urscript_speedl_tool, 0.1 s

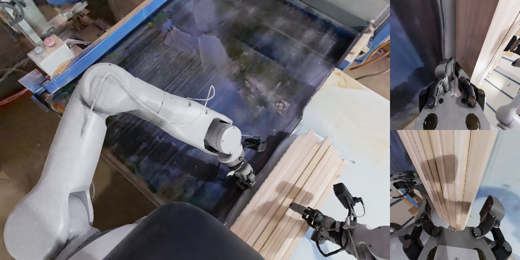R 318 763 16, -40 86 32, 66 52 -55, 121. L 186 807 119, 48 77 -42, 60 -64 -48, 0. Camera 832, 0 93 36, 100 0 0

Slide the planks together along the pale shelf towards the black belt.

speedl(in_tool([-0.004, 0.013, 0.064, 0.29, -0.02, 0.04]), a=5) # right
rq_move(0) # right
speedl(in_tool([-0.003, 0.021, 0.023, 0.00, 0.00, 0.00]), a=5) # left
rq_move(255) # left
